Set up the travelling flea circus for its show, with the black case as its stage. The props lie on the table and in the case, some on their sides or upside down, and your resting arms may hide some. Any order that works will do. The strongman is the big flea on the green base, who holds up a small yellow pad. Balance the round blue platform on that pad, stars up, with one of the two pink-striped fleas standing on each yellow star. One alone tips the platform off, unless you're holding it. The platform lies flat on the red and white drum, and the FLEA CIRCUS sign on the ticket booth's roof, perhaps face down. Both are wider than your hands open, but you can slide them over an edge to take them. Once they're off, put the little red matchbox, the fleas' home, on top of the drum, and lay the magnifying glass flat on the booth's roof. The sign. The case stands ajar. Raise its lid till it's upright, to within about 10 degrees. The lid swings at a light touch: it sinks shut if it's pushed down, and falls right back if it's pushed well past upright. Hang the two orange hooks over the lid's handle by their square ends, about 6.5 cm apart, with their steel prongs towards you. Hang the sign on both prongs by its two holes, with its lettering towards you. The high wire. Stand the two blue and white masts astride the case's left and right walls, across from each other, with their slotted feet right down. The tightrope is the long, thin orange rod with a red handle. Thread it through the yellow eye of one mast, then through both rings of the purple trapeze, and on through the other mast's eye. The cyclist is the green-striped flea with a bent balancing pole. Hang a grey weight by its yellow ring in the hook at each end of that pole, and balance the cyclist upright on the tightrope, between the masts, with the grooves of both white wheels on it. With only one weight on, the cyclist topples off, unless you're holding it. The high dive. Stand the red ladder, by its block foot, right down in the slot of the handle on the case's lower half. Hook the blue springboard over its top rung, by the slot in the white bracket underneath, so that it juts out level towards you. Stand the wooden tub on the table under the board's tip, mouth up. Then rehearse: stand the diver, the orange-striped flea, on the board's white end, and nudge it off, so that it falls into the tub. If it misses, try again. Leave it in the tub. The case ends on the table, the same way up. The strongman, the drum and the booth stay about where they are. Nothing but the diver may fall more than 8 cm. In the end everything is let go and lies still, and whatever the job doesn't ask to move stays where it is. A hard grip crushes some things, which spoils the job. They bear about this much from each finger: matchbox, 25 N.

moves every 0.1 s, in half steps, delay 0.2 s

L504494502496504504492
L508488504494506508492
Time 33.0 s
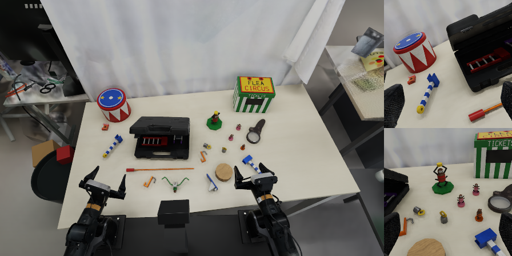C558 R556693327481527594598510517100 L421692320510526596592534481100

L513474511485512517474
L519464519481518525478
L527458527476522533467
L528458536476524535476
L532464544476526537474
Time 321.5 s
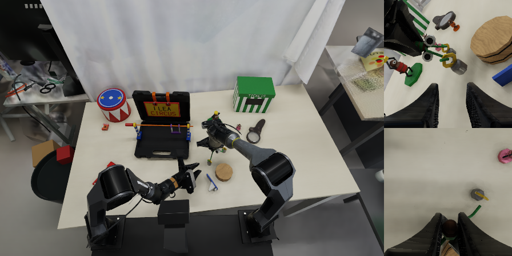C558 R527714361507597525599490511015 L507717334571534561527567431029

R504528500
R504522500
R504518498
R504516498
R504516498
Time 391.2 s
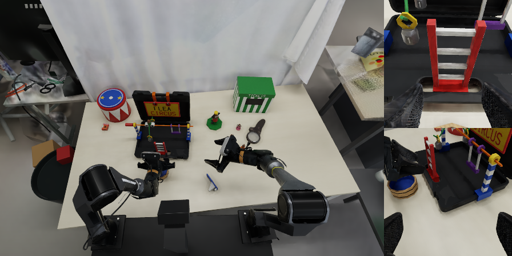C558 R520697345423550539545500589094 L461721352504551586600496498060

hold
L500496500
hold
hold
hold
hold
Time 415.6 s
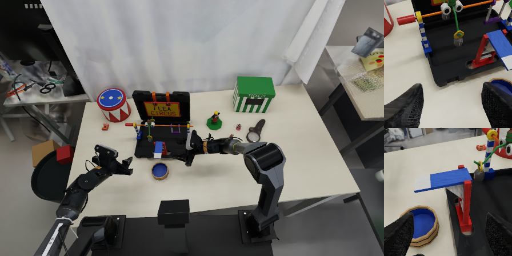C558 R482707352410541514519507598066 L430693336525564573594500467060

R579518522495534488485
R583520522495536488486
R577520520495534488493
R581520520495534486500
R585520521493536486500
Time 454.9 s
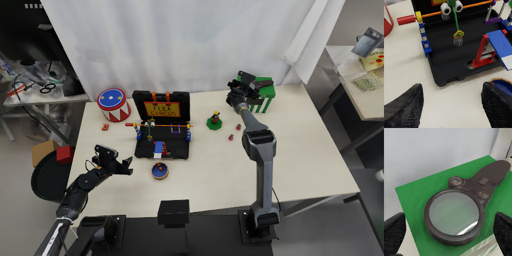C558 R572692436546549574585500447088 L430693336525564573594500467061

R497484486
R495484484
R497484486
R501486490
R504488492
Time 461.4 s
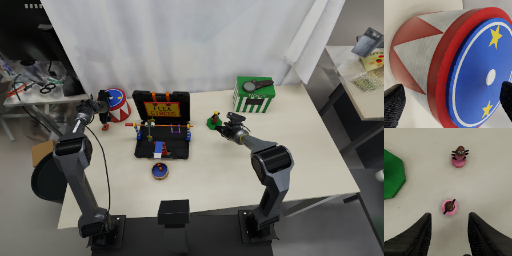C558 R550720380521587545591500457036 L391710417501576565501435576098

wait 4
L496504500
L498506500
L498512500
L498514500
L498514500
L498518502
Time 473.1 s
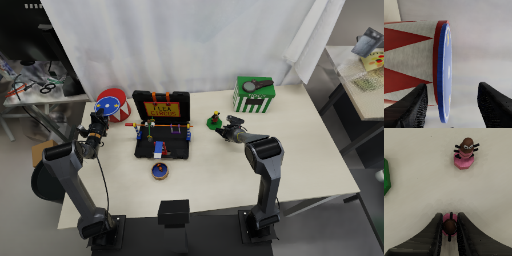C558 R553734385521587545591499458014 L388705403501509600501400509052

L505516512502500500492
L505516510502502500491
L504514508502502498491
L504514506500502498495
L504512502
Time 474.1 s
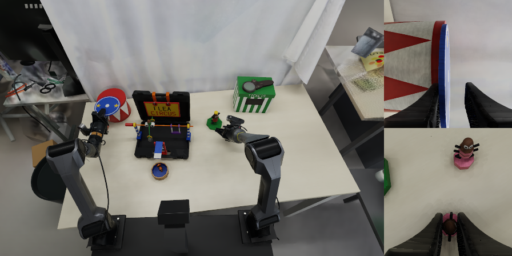C558 R553734385521587545591499458014 L388706406501505600501400505018

L504504500
L502504500
hold
hold
hold
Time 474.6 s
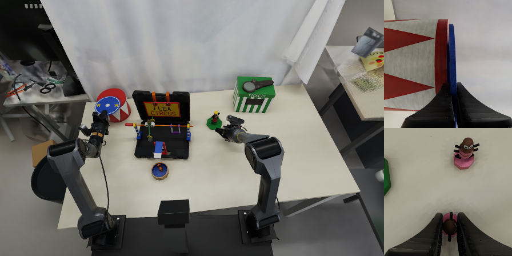C558 R553734385521587545591499458014 L389707406502504600500400504005

hold
hold
R500490500 L500498500
R500482500 L500494500
R502458500 L498480496
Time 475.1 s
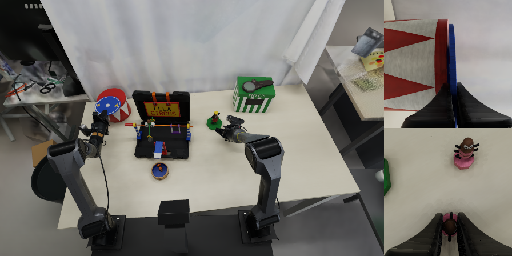C558 R553734385521587545591499458014 L389707406501504600501400504005

R504434502500496500490 L499466490
R515414513500486498490 L502440470
R525406523500476498490 L505416450498500498496
R534404534498464496490 L512398431
R538402540498456496490 L516392419
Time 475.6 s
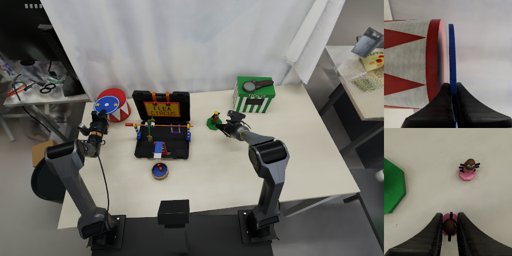C558 R553724388517587547593501463014 L389702404501506600501400506005

R538402542498450496490 L529398413496500500496
R536402542500448498490 L541406410496502500496
R528414536500454498490 L548426420494504498496
R522424529498460498490 L552442431496504498496
R519434525498464500490 L555452439496506498496
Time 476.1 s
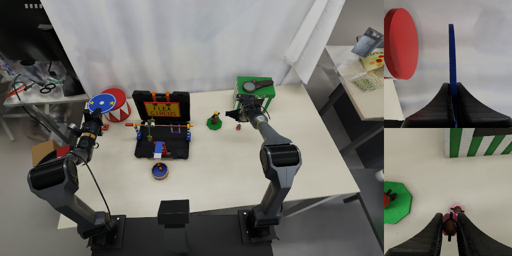C558 R561705398504586550600500492014 L395681388502507600501400507005

R509464513496474500490 L538470458
R504478506496480500490 L540474460496504500496
R502484506496484502490 L552474457496504500496
R504478508498484502490 L565470449496506500496
R502484504498488502490 L542476462
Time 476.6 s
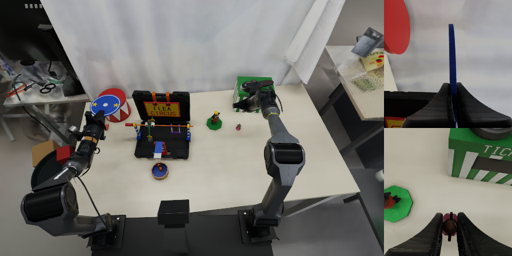C558 R565694404495586550599499512014 L405672378506509599501400509005

R498490500498494502490 L544480466500502498496
R496498498 L556484467500504498496
R496500496 L570480462500506500496
R496500496 L544484470
R496500498 L547488475500502500496
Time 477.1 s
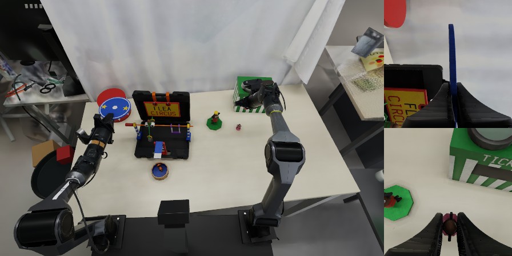C558 R566691405492587550599499517014 L418668371511510599502401510005

R496500498 L557492475500502498496
L574492472500504498496
L545492480
L547494482500502500496
L559494485
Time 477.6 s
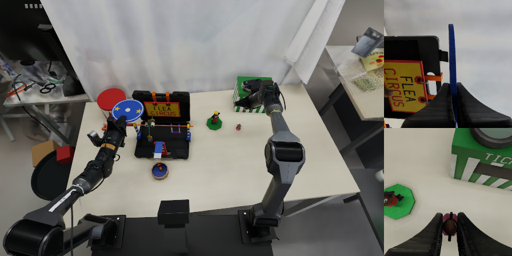C558 R566691405491587549599500517014 L432666367515511598502401510005

L575490484502504500496
L547486490
L548486497504500498496
L562488497504502498496
L578490496
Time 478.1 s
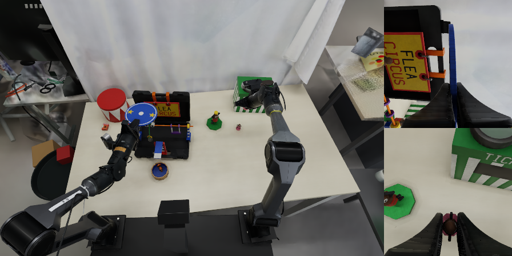C558 R566691405491587549599500517014 L446667363519512597503401512005

L552490499
L550490501504500500496
L562490501
L578490500506502498496
L554490501
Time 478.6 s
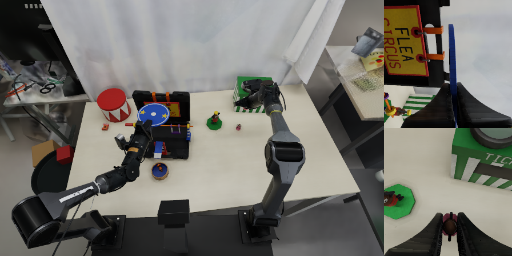C558 R566691405491587549599500517014 L459667363521512597503401511005

L552492503
L564492505
L580494506504500498496
L554494505
L554498505
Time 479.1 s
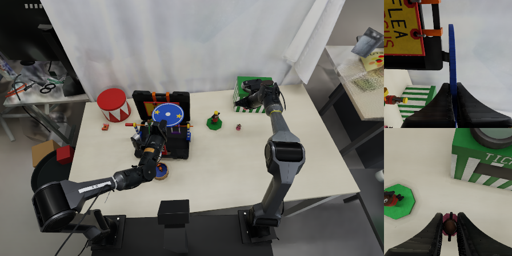C558 R566691405491587549599500517014 L474667363522511597503401510005

L562498507
L578500510506498496496
L554498507
L554502509504496498496
L561504513504496498496
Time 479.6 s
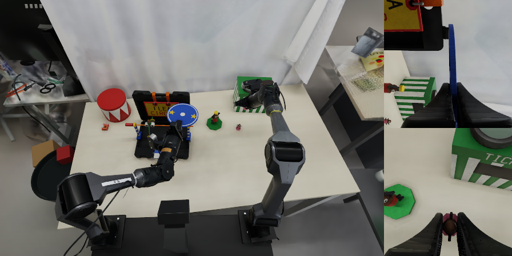C558 R566691405491587549599500517014 L489669364523510597503400509005

L575508516504496498496
L551506511
L549508513504496498496
L555512519506494496496
L569516522506492496496
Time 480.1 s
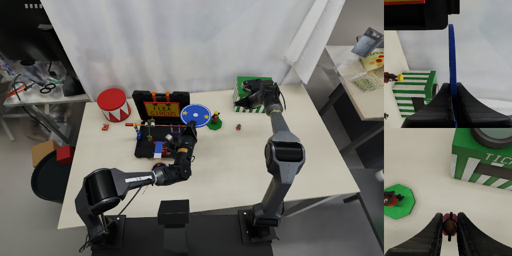C558 R566691405491587549599500517014 L502673366521509597503400509005

L573524526506492498496
L569528530506492498496
L566530534506492498496
L558532539506490498496
L554534545506490498496
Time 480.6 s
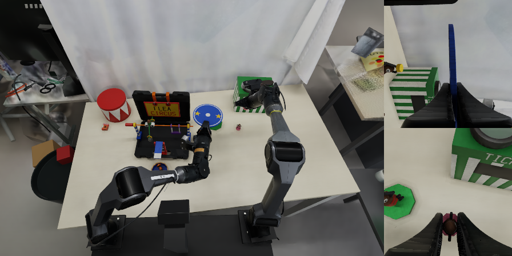C558 R566691405491587549599500517014 L516681371517506598502400506005

L549534549506490498496
L539536556506492498496
L529538562506492498496
L520536569506492498496
L508534575506494498496
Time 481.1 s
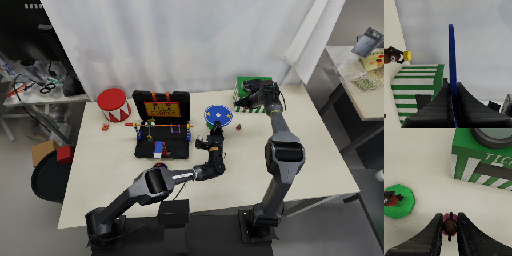C558 R566691405491587549599500517014 L529692379512504599501400504005

L500530570
L497522562
L497514554
L498500536
L499500528504504500496
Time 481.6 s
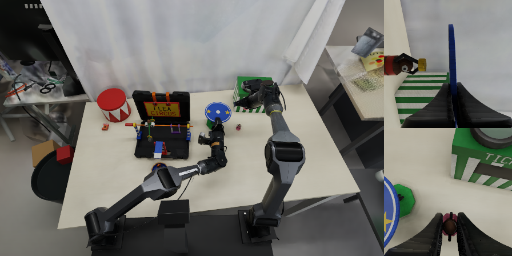C558 R566691405491587549599500517014 L531702392508502600500400502005

L499500524
L499500524
L497498524
L497496522
L499490518
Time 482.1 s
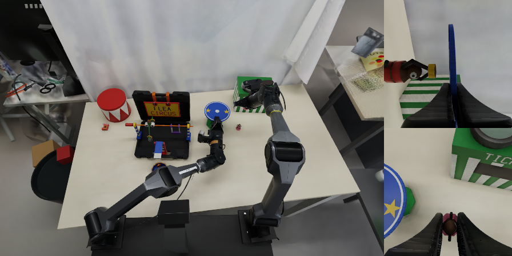C558 R566691405491587549599500517014 L530706396508503600502400502005

L499492514
L499496512
L499494510
L499488510
L499484510
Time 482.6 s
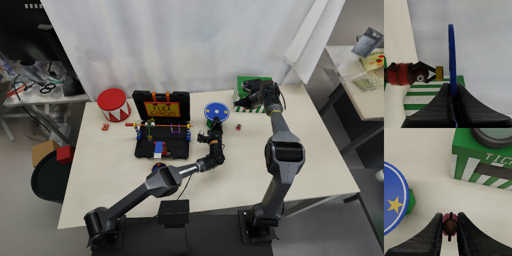C558 R566691405491587549599500517014 L530709397509503600502400502005

L499480512
L499480510
L497482510
L498484508
L498486506
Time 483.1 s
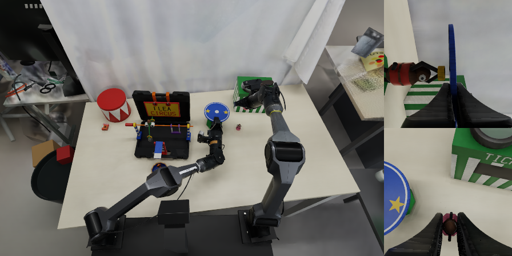C558 R566691405491587549599500517014 L530709397509502600501400502005

L500490502
L502490500
L500492500
L500494500
L500494500
